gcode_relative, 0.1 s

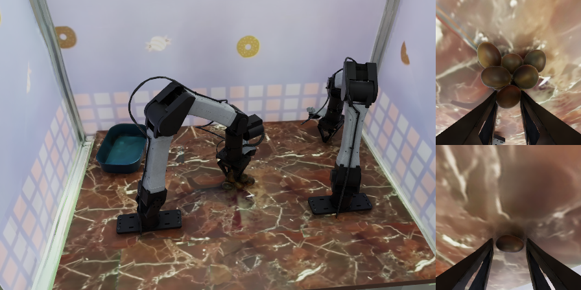R 346 -395 21, -3 2 -100, 66 -75 -3, 53. L 141 26 48, -1 0 -100, -70 -72 1, 38. Camera -772 191 944, 77 -10 -63, -12 -99 0

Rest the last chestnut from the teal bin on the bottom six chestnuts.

T1 G91 G1 X-0.4 Y0.0 Z-0.7 A0.5 B-0.1 C0.0 S53.7
T2 G91 G1 X-0.1 Y0.2 Z-0.6 A0.0 B0.0 C0.0 S32.8
